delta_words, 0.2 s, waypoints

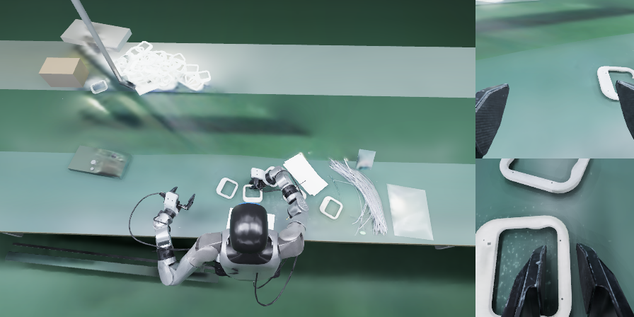R 56 1173 461, -74 67 -6, 3 13 99, 23. L -238 1056 384, 40 26 88, 91 -4 -40, 82. Camera 1188, -1 89 46, 100 1 0

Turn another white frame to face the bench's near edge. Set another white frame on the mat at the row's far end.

R up 6 tipaway 0 open 1 L right 3 down 2 away 1 tipaway 0 close 40
